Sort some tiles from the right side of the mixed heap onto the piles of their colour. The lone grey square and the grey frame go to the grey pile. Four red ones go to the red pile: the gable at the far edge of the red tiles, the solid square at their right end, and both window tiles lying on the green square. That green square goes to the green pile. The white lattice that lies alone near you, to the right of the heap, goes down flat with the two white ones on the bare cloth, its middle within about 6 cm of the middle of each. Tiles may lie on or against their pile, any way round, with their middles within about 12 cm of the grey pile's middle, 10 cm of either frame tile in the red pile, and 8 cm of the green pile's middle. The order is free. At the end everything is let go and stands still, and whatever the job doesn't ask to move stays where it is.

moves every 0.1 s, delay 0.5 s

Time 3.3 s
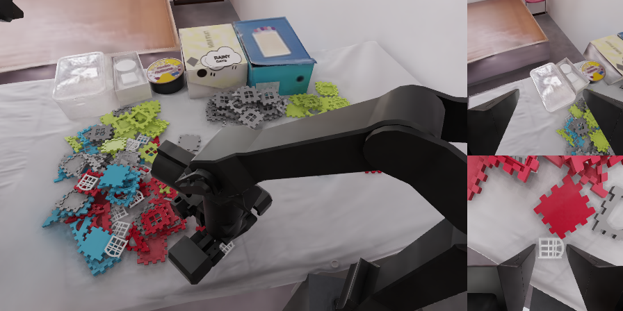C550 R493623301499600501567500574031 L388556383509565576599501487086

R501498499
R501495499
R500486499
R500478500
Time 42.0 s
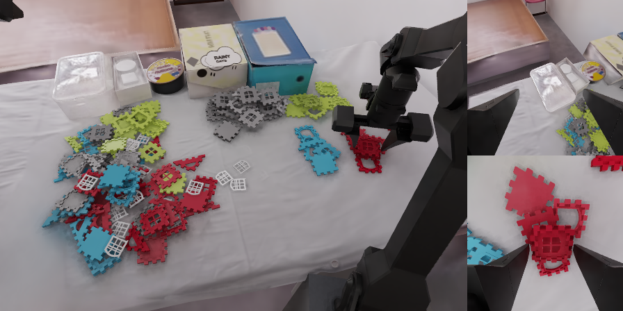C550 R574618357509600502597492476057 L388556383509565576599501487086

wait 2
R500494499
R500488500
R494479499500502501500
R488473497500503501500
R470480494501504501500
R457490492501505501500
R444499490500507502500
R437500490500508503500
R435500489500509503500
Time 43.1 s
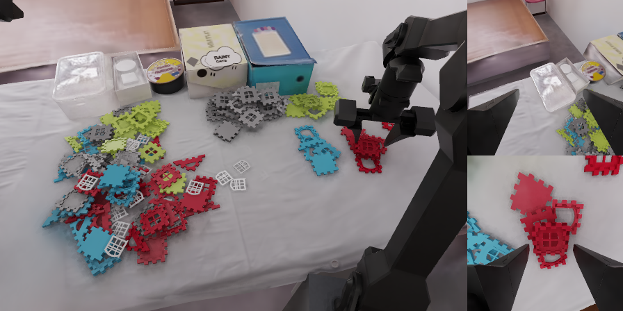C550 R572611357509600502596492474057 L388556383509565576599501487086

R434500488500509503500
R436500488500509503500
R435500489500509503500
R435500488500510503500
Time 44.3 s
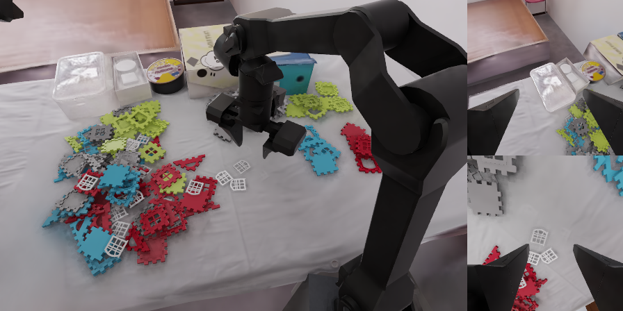C550 R499608344502600501582498443057 L388556383509565576599501487086

R455505492500504501500
R474509497
R486511498
R495507500
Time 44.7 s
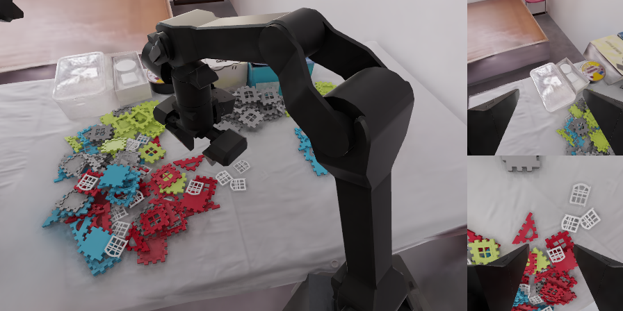C550 R473608339500600500576500435057 L388556383509565576599501487086

R499503500
hold
hold
R499505500501500499500
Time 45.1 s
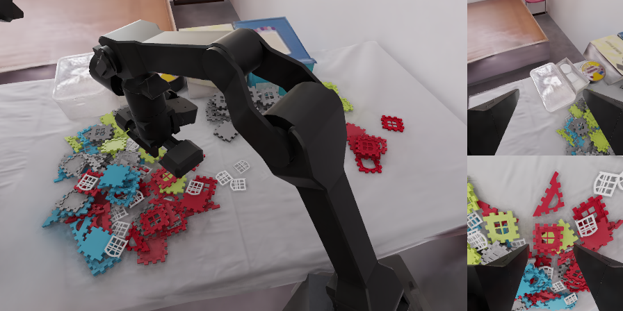C550 R461611337500600500573501432057 L388556383509565576599501487086

R498511499
R499518500501500498500
R499521500
R499516500
R500511500
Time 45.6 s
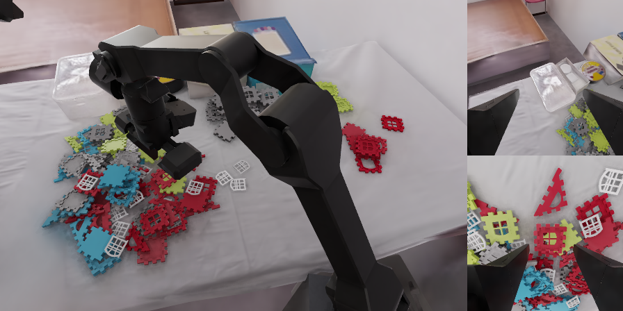C550 R460612337500600501573501432057 L388556383509565576599501487086

R501505501
hold
R500500500500501500477
R500500500500501500477
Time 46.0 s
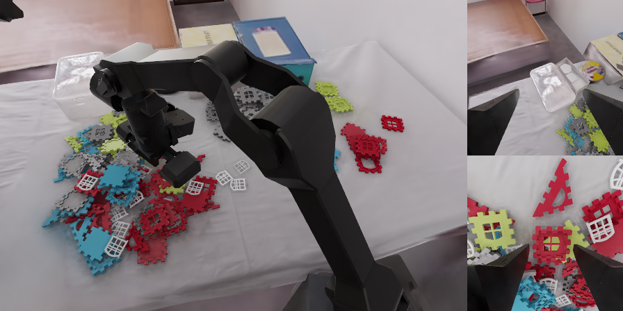C550 R460619337501600502573500432057 L388556383509565576599501487086

R500500500500500500487
R501500501500500500492
R501500500500500500492
R500500499500500500492
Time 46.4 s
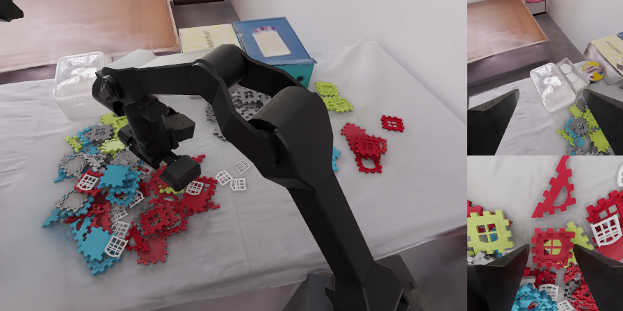C550 R460620337501600502573500432047 L388556383509565576599501487086

R500496499
R500492500
R500484501
R501478501
R501481500
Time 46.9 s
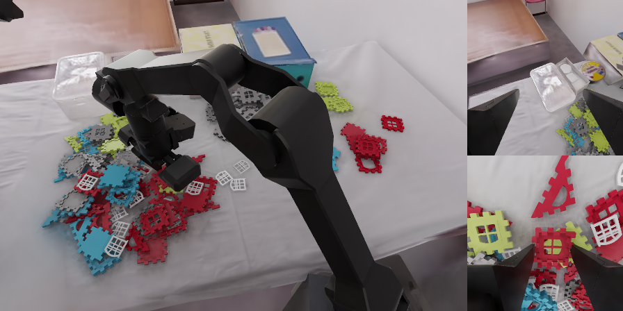C550 R460621337501600502573500432043 L388556383509565576599501487086

R501487500
R500494500
R499498500
hold
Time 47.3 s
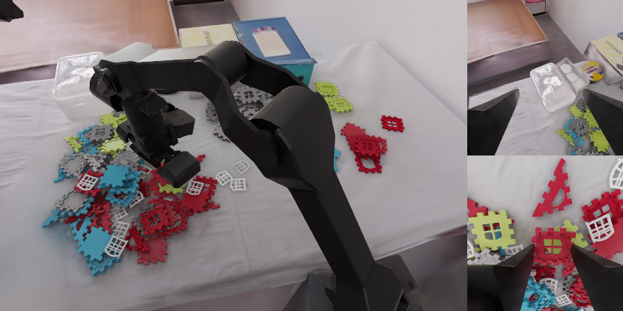C550 R460615336501600502573500432043 L388556383509565576599501487086

hold
hold
hold
hold
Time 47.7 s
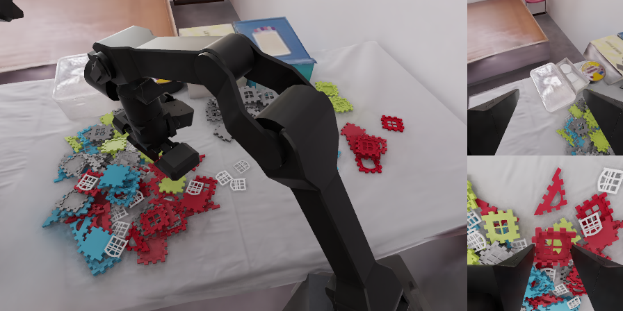C550 R460612336501600502573500432043 L388556383509565576599501487086

R506499501
R512498502
R527495505500498499490
R537492507500496500490
R552493509500494499490
R561494511500493499490
R565497511500492498490
R565499512501491498490
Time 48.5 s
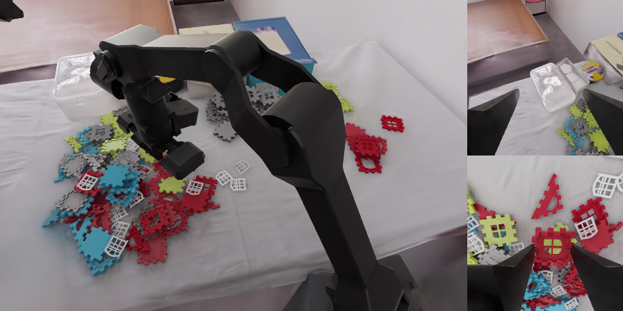C550 R464611337502600502573500432043 L388556383509565576599501487086

R565500512501491498490
R566500511500490498490
R566500511500489497490
R565500511500489497490
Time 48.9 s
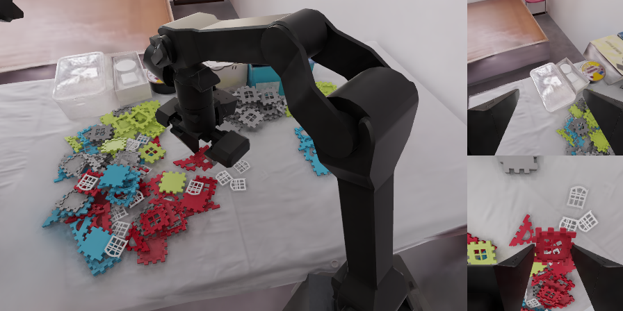C550 R488608342502600501579499439042 L388556383509565576599501487086

R567500512499490497490
R566500512499490498490
R566499512500490498490
R565499511500490497490
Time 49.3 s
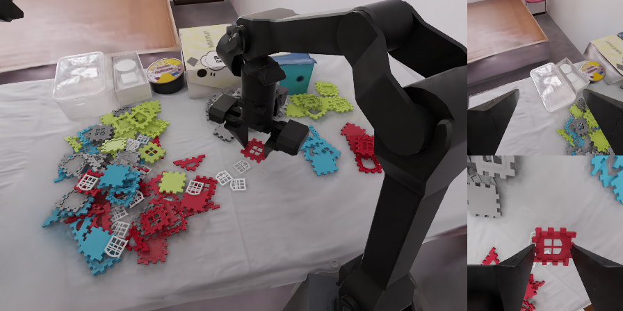C550 R511608346504600502586497449042 L388556383509565576599501487086

R566499511500491497490
R566498512500492498490
R558504511500494498490
R550510510499495498490
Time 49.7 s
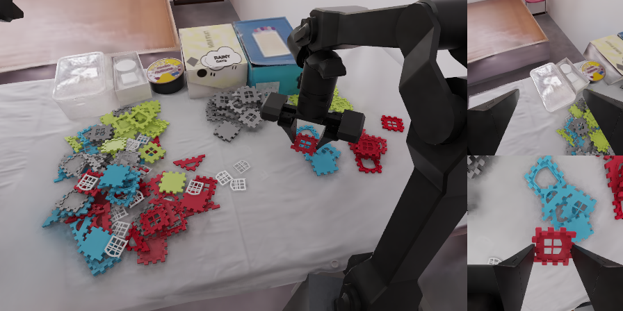C550 R540609351506600502593495463042 L388556383509565576599501487086

R530517506
R516520505
R504517502
R501511501
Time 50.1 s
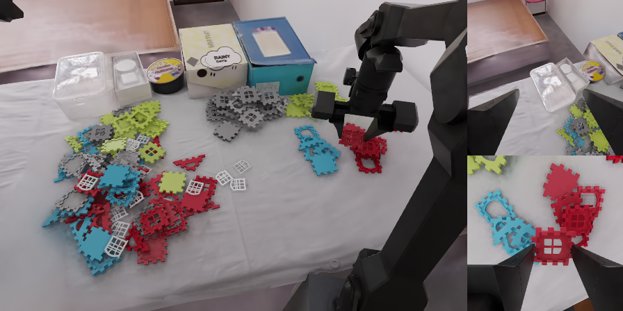C550 R563609355508600502596493473042 L388556383509565576599501487086

R500504501501500500518
R500501500501500500518
R500500500500500500513
hold
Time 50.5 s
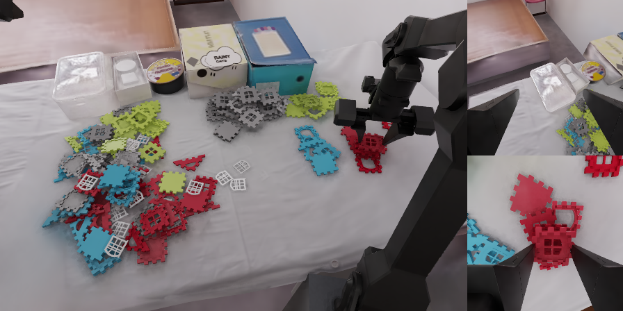C550 R574616358509600502597491476042 L388556383509565576599501487086

hold
hold
hold
hold
